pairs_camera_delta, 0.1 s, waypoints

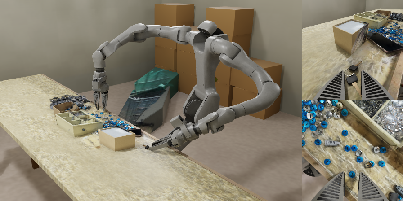R -321 49 2079, -1 96 28, -99 -6 16, 34. L 13 231 1640, -84 39 38, 26 -33 91, 37. Camera 797, 0 -94 -34

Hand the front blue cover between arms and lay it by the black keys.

R: position x=+1 y=+2 z=+4 rotation rx=+0.5 ry=+0.2 rz=+0.0 grip=-1 | L: position x=-1 y=+0 z=-1 rotation rx=-0.2 ry=+0.7 rz=+0.1 grip=+1
